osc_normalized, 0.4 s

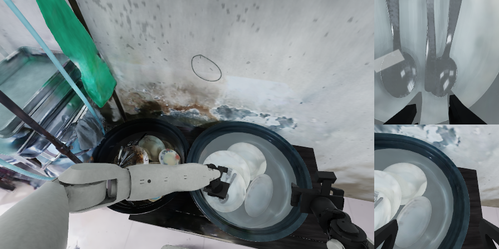R 391 -305 1099, 78 -10 -62, 1 -99 17, 89. L 398 -52 828, -8 -34 -94, -26 -90 34, 29. Base. Head 8 55. Camera 151 67 1722, 57 8 -82, 14 -99 0

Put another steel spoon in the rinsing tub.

[0.000, 0.000, 0.000, 0.000, 0.000, 0.000, -0.98, -0.064, -0.015, 0.146, 0.010, -0.013, -0.015, 0.34, 0.000, 0.000, 0.000, 0.000, 0.000]
